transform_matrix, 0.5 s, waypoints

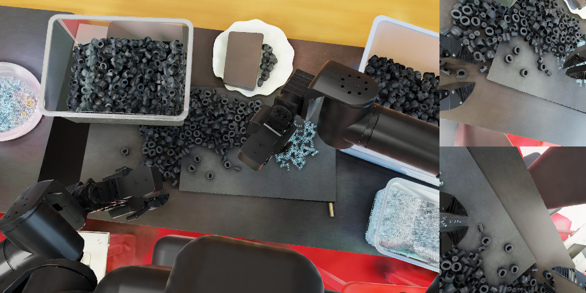R 305 -28 39, -35 19 -92, 48 88 0, 14. L 209 164 33, 19 -47 -86, -93 -37 0, 26. Camera 156 27 1007, 17 2 -99, 12 -99 0
right matrix: -0.802 0.482 -0.353 0.305 0.441 0.876 0.195 -0.028 0.403 0.000 -0.915 0.039; gripper: 0.014
left matrix: 0.319 -0.928 0.191 0.209 -0.802 -0.372 -0.467 0.164 0.504 -0.004 -0.864 0.033; gripper: 0.026

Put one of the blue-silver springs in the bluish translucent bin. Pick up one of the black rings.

right matrix: -0.793 0.487 -0.366 0.306 0.443 0.874 0.201 -0.029 0.418 -0.003 -0.908 0.020; gripper: 0.012
left matrix: 0.322 -0.928 0.188 0.209 -0.803 -0.373 -0.465 0.166 0.501 -0.001 -0.865 0.018; gripper: 0.024
